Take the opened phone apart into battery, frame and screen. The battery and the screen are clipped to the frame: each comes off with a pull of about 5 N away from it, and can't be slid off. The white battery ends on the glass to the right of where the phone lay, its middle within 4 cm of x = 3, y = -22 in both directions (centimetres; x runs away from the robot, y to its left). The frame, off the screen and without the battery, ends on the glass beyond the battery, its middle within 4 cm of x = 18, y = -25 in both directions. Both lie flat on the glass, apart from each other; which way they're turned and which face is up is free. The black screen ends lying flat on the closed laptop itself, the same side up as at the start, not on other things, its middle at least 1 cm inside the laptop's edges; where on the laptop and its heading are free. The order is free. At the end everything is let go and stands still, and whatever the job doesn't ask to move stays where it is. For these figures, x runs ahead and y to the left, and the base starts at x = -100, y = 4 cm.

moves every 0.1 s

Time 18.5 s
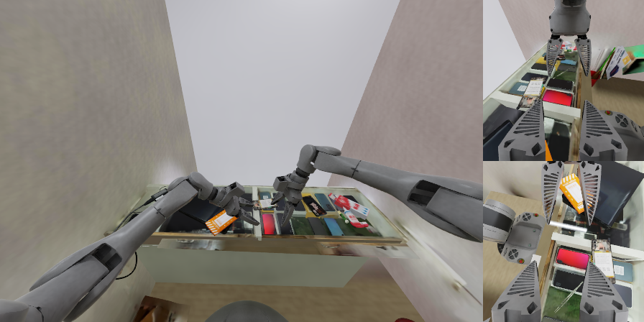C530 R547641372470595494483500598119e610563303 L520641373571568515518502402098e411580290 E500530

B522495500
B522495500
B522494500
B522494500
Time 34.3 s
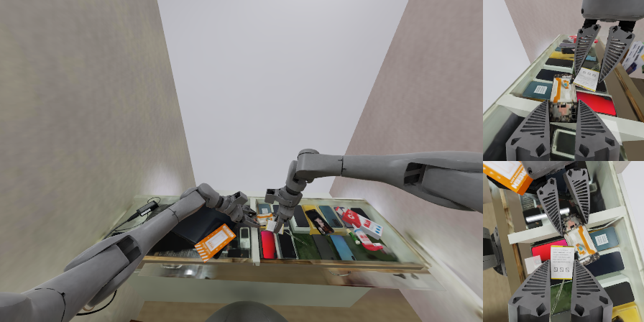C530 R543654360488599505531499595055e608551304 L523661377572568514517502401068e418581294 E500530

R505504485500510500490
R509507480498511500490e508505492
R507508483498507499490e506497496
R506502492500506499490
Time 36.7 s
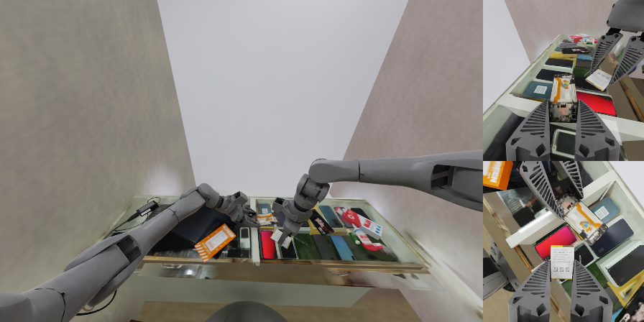C530 R548658348490599509561499579055e615547299 L523661377572568514517502401068e418581294 E500530

R500505494e501493502
R500504495e500491503
R497498502
R497500500
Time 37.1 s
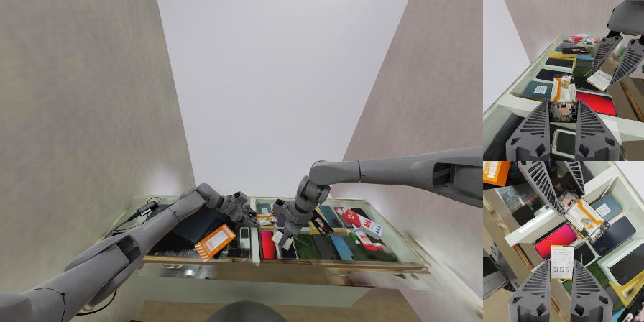C530 R549660347490599509561499579055e615546299 L523661377572568514517502401068e418581294 E500530

R498503497
R498503497
R499503497
R499502497
R499502497
R499502497
R499502497
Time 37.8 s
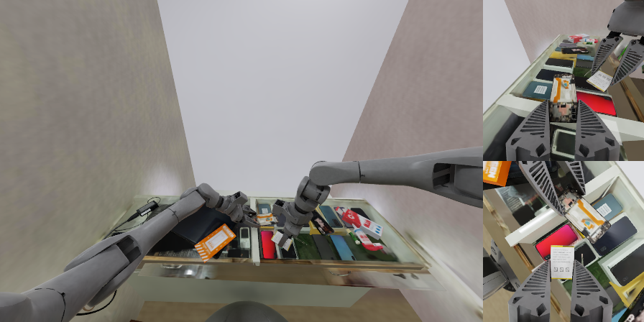C530 R549660346490599509561499579055e615546299 L523661377572568514517502401068e418581294 E500530

R499502498
hold
hold
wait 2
R500500500500500500516 L500494499
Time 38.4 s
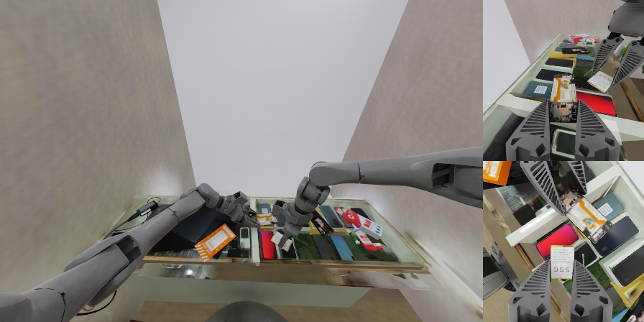C530 R548660346490599509561499579056e615546299 L523661377572568514517502401068e417581294 E500530

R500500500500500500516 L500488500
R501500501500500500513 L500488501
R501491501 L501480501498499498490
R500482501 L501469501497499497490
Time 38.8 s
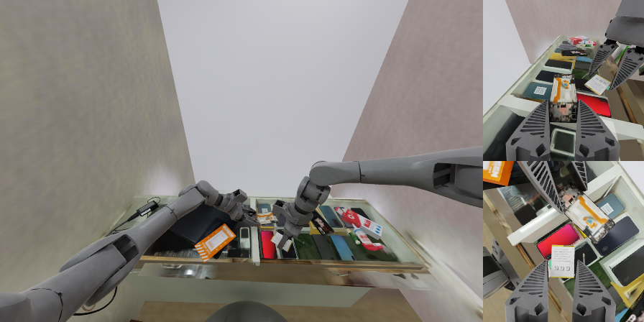C530 R548659345490599508561500580069e616545298 L522656376572568512518499402068e416580294 E500530

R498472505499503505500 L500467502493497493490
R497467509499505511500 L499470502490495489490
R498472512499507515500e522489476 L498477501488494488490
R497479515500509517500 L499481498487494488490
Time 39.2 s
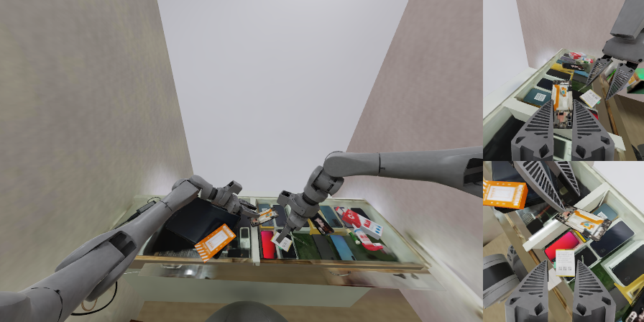C530 R546649347474596507565512575069e622542292 L521645376581558508523482404034e414579293 E500530

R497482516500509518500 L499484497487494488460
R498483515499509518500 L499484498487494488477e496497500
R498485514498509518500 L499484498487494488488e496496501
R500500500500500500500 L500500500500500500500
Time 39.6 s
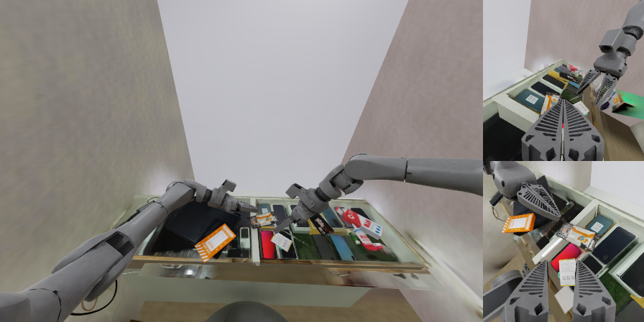C530 R545644351455589509568527568069e627542283 L521640373588548505525463410000e413579293 E500530

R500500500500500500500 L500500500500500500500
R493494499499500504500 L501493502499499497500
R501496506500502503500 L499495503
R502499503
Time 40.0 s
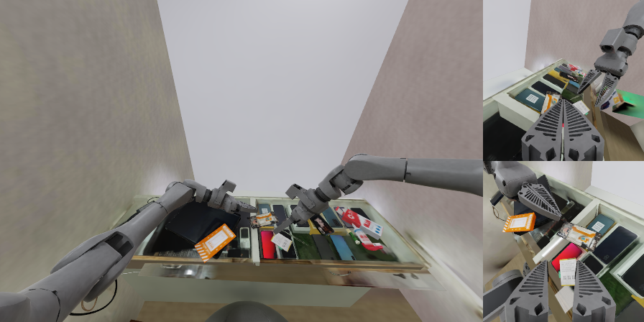C530 R543643351453588508567529568069e627542283 L521640373588547505525463411000e413579293 E500530

R501499502 L501498501
R501499502 L501498501
R501499502 L501497501
L501498501
hold
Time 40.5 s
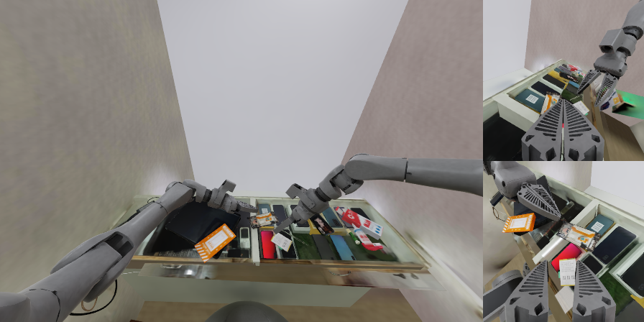C530 R544643351453588508567529568069e627542283 L521639374588546505525462411000e413579293 E500530

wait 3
L500504501503501503540
L500509502506501506540
L500513503509502509540
L500516502510502511540
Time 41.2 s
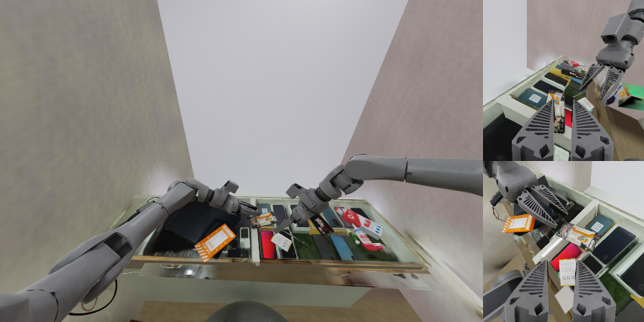C530 R544643351453588508567529568069e627542283 L522643374584553508526473407051e413579292 E500530

L500512502508502508540
L499511501507502507526
L498513502508501508510
L499512502508501508500
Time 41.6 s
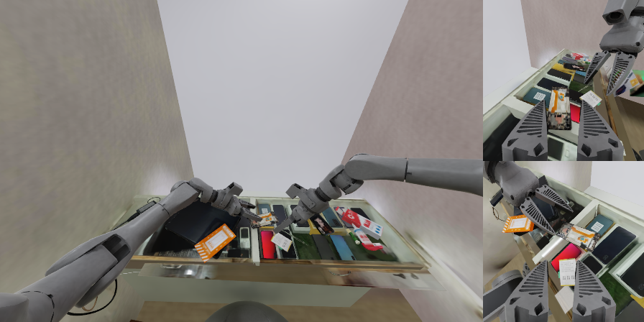C530 R544643351453588508567529568069e627542283 L522647375579561512526486404084e412579292 E500530

L499509500505501505500
L498508501504501505500
L498510502504501505500
L499509502504501505500
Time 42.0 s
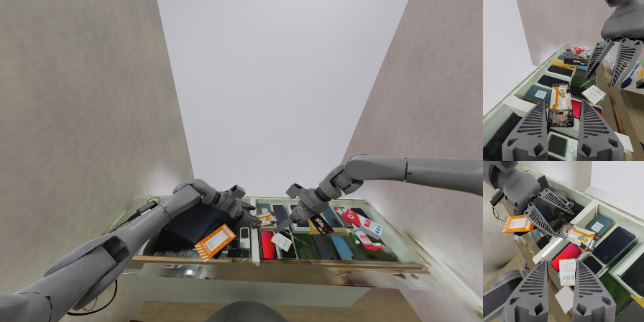C530 R544643351453588508567529568069e627542283 L522650375575565515525493403084e412579291 E500530

L499508503504501504500
L499506503504500504500
L499505503504500504500
L498505501502500503500
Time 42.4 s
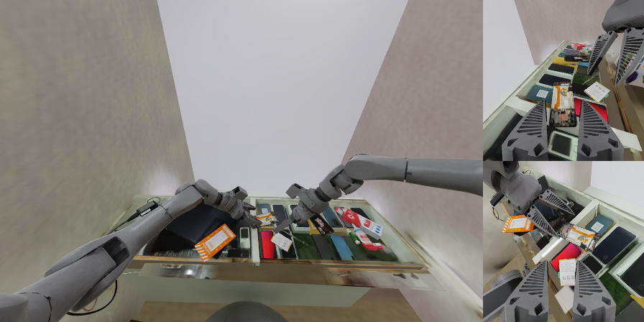C530 R544643351453588508567529568069e627542283 L523652375572567517524499403084e412579291 E500530

L497506500
L497507501
L498508501501500501500
L498507501
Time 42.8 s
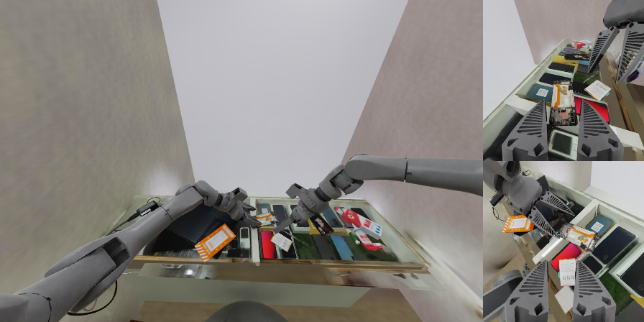C530 R544643351453588508567529568069e627542283 L522653375572567518524500403084e412579291 E500530

L499506501
L498506501
L498505501
L499505501501500502500
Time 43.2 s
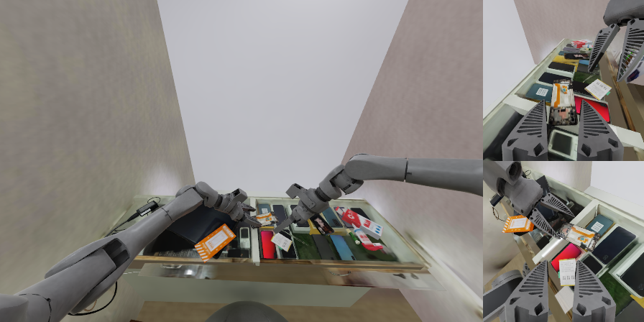C530 R544643351453588508567529568069e627542283 L522655375572567518524500403084e412580291 E500530

L499505501
L499504501
L498504502
L498504502
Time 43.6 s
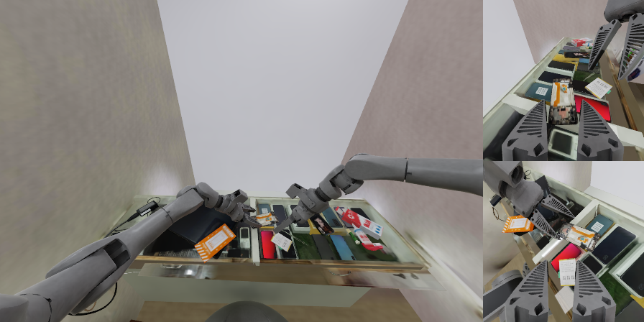C530 R544643351453588508567529568069e627542283 L522656375571568518524500403084e413580291 E500530

L499504502
L499504502
L499505502
L498505502
